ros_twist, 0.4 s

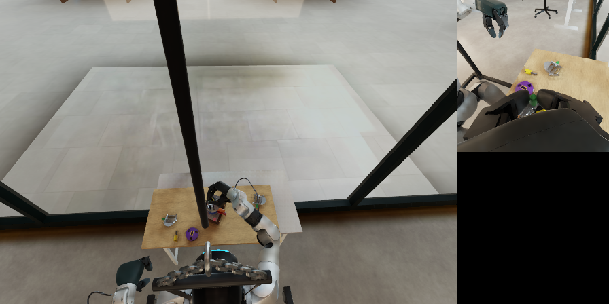R 350 31 249, -36 80 -48, 92 38 -6, 8, tips -24 72 122, -24 88 121, -58 39 54. L 102 264 168, 9 -31 -95, 99 -7 12, 22, tips 13 66 125, 12 90 123, 46 35 50. Camera -75 -17 1056, 66 -4 -75, -5 -100 1

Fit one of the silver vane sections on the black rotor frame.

right_twist: {linear: {x: -0.001, y: 0.001, z: -0.007}, angular: {x: 0.00, y: 0.00, z: 0.00}}
right_gripper: {position: 0.000}
right_thumb: {thumb_x: 0.000, thumb_y: 0.000, thumb_z: 0.000}
right_index: {index_x: 0.000, index_y: 0.000, index_z: 0.000}
right_middle: {middle_x: 0.000, middle_y: 0.000, middle_z: 0.000}
left_twist: {linear: {x: 0.000, y: 0.000, z: 0.000}, angular: {x: 0.00, y: 0.00, z: 0.00}}
left_gripper: {position: 0.026}
left_thumb: {thumb_x: 0.000, thumb_y: 0.000, thumb_z: 0.000}
left_index: {index_x: 0.000, index_y: 0.000, index_z: 0.000}
left_middle: {middle_x: 0.000, middle_y: 0.000, middle_z: 0.000}
